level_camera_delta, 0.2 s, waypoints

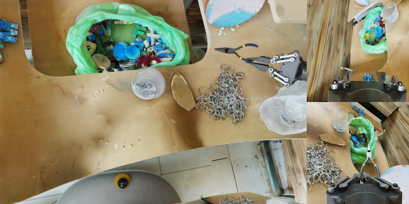R 438 634 311, -78 52 34, -5 -60 80, 7. L -165 470 160, 31 64 70, 16 69 -70, 59. Camera 720, 25 93 26, 97 -26 0

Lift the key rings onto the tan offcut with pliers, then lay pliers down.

R489496498504497499493 L512500504504507503495
